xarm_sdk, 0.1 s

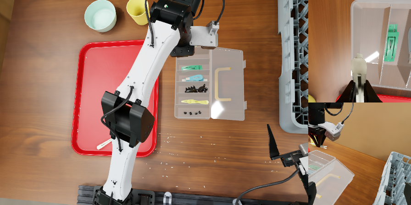R 237 -194 206, 94 34 -2, 34 -92 22, 94. L 477 68 107, 13 -3 -99, -99 -5 -13, 10. Camera 149 3 869, 19 19 -96, 5 -98 -18
right.set_servo_cartesian([236.5, -194.1, 205.8, 94.5, -77.4, 105.6])
right.set_gripper_position(850)
left.set_servo_cartesian([476.9, 68.4, 107.0, -172.6, -2.2, -87.2])
left.set_gripper_position(93)

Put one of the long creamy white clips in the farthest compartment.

right.set_servo_cartesian([236.6, -194.3, 205.9, 94.5, -77.4, 105.6])
left.set_servo_cartesian([475.4, 55.1, 105.0, -172.9, -3.2, -88.7])
left.set_gripper_position(61)
